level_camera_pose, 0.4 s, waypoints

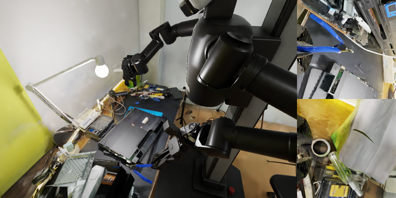R -133 653 1025, 4 90 43, 100 0 -9, 33. L 21 642 360, -71 69 -12, -4 13 99, 12. Camera 717, 0 61 79, 100 0 0
R467663506504590543600500491033 L505660340429569488496513599012

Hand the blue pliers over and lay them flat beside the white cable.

R467664508503590543600500491034 L505661338429569485493514599000
